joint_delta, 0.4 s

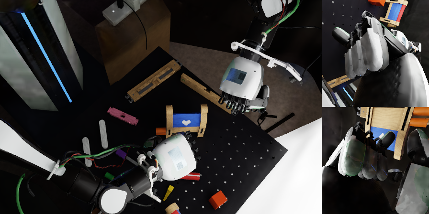R joints -25 -95 118 -74 58 30, 467 16 79, -69 57 -44, -59 -80 -12, 23, tips 38 96 70, 39 48 74, 24 75 5, 40 72 -8, 55 70 -20. L joints 9 -71 109 114 -66 7, 568 215 137, 15 13 -98, 11 -99 -12, 24, tips 17 -98 81, 18 -47 82, 14 -73 18, 31 -73 7, 48 -74 -3. Camera 647 -201 913, -28 30 -91, 73 68 0

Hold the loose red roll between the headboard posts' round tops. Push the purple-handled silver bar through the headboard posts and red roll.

R519606338446462361507 L496484490507535453506t500501500i500499500
